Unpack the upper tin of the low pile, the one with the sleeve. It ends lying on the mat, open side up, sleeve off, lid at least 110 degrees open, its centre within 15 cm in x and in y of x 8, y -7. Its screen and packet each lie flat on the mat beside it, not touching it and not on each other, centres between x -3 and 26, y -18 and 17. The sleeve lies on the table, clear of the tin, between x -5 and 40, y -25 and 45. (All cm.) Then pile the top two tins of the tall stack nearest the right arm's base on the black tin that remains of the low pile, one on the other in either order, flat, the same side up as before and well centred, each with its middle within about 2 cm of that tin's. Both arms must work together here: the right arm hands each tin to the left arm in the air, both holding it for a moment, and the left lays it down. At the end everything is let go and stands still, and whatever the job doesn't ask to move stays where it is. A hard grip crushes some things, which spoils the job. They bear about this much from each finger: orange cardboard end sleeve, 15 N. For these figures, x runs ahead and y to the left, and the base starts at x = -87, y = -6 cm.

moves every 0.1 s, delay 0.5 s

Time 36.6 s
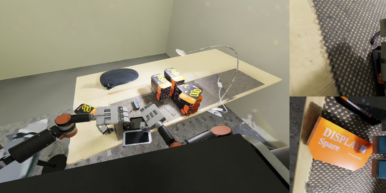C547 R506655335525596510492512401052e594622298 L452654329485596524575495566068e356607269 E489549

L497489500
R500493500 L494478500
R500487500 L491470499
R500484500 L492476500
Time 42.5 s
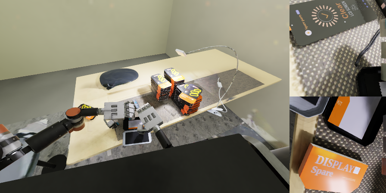C547 R497655333511598515490516402071e593628286 L459655338484595528578495562068e369605277 E489549

L500491499491499498500
L501490499491499499500
L501489498491499499500
L501489497492499499500
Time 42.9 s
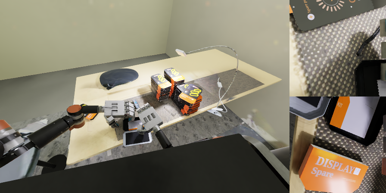C547 R497655333511598515490516402071e592627287 L459654336485599507576507565068e372602280 E489549

L501490496493499499500
L500490496495499499500
R501502498500499499492 L500491496496499499500
R501504496500499499492 L500492495496500500500
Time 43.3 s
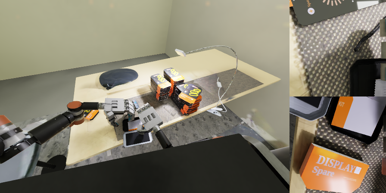C547 R497655333511598515491516402071e592627287 L459650336487599492575515565068e374598282 E489549

R501505495498500498484 L500494496
R501505495496500498484 L500496497
R501503495494500497484e496497504 L500498498
R500500494493500495484e493496505
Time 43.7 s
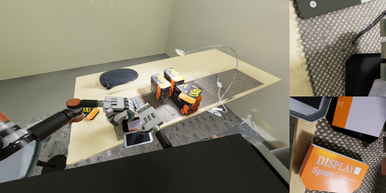C547 R497655333511598515491516402067e592627287 L459646334488598483574520564068e373596283 E489549

R499497496493500496484
R499497498494500497485
R500495499497500498490
R499493500499500500492
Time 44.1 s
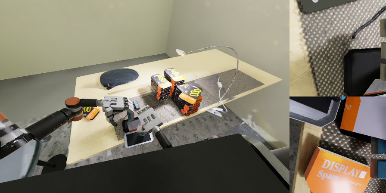C547 R498658331514599509492510401036e592627287 L459644332488598481574521564068e372595284 E489549

R499496500
hold
hold
hold
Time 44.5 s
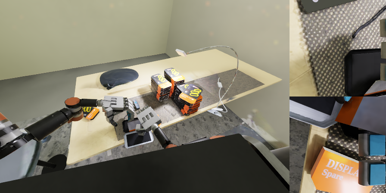C547 R498657330520598501492503400000e590626288 L459644332488597481574521564068e372595284 E489549

hold
hold
R500492500 L496498500
R500484500 L491496499
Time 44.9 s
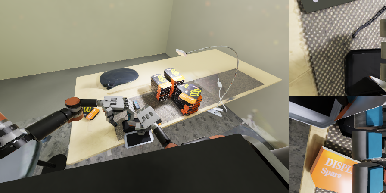C547 R498656330520598501492503400000e589626288 L459644332488597481574521564068e372595284 E489549

R500481500 L482491498500500500512
R500481500 L475488497500500500512
R499489500 L479491498500499500510
R499497500e499495508 L487494499500499500505
Re500496507 L494497499
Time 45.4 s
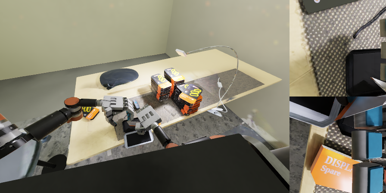C547 R498652330520598501492503400000e589626288 L458644332488597481574522564068e370594283 E489549

L498499500
hold
hold
hold
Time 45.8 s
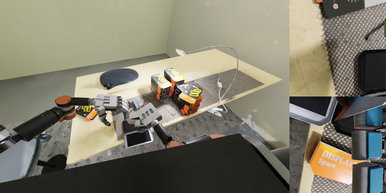C547 R498648329519598501492502400000e587625290 L449640331488597481574522564081e363593282 E489549

hold
R503500506499499500500 L501498502501498499500
R507501511498498500500 L501496503502495498500
R515502524496496499500 L502492506504489496500
R522503534494493498500 L503488508506484494500
R526503540494493498500 L503487508507482493500
R527503542493493498500 L503487508507482493500
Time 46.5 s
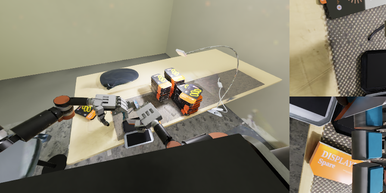C547 R498648330519598500493502400000e590624293 L449639332489598482573521565081e361594280 E489549

R527503543493493498500 L503488508507482493500
R527502543493493498500 L503488509507482493500
R521507533495495498500e524480519 L503489509507482493500
R514511523497497499500 L504490509507482493500
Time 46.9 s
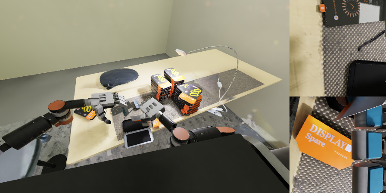C548 R506649342522597494502494400000e601620301 L451634336500599489558509581081e354600274 E489549

R507515511 L505491510505481494500
R503516504 L506492511503481495500
R501514500 L507494514500481500510
R500511499 L508495518496480503510
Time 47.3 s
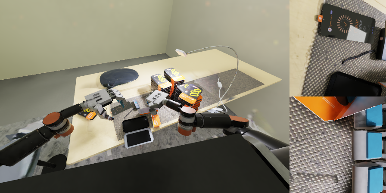C548 R517652358525596487512483402000e613614309 L452628340512599502533494594082e353610264 E489549

R499498503500500500517 L509494515496481504513
R498486507500500500517 L509495510496481503509
R497481509501500500536 L507497505496481503511
R497482509500500500527 L505498501496481503509e544501510
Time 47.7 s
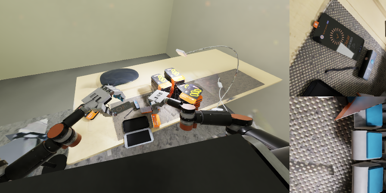C547 R519658361526595486514482403000e616613310 L454626346515598511503489599085e362618260 E489549

R497486508500500500531 L505499503495481503511e547498508
R498489507501500500520 L505498507496482503508
R498492505500500500521 L505498506497487501507
R498493504500500500513 L504499504498492501500
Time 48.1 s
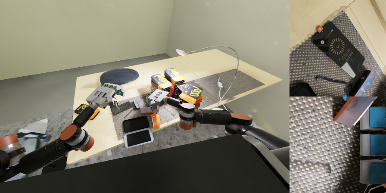C547 R518655363526595486513482403029e616611312 L456624351506600508474494596100e375615269 E489549

R499496502500500500507 L502499502499496501500
hold
hold
hold
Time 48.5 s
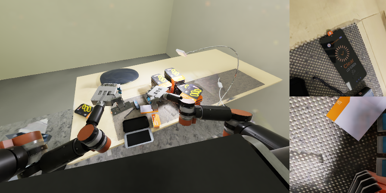C547 R517650366526595486513482403065e615608314 L457624354500600503450498587111e391614271 E489549

hold
R500492498
R499485496
R499469493
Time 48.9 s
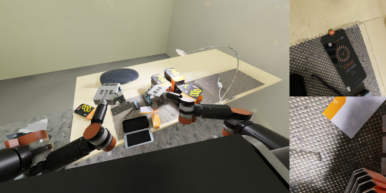C547 R517649367526595486513482403071e614606316 L458624354499600502447498585112e396613271 E489549

R500456491
R507453495505496508513e517502497
R513455499509492516513e536517483
R520460502508493518519
R524461505509493517515
R526464505510492517520
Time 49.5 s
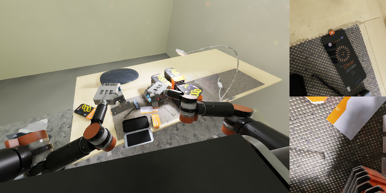C548 R517637363526595485513481403072e617604317 L458624354499600502447498585112e396613271 E489549

R528466505510492517515
R534472505507493514517
R539477504506494512512
R548484504501497503506
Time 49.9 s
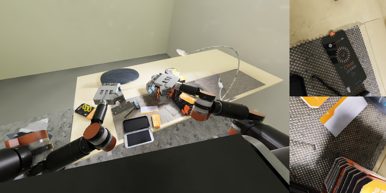C548 R524617364502600502528501404095e630608310 L458624354499600502447498585112e396613271 E489549

R555491504495499493500
R562496505496500490500
R568500506496500490500
R563501504495500491500
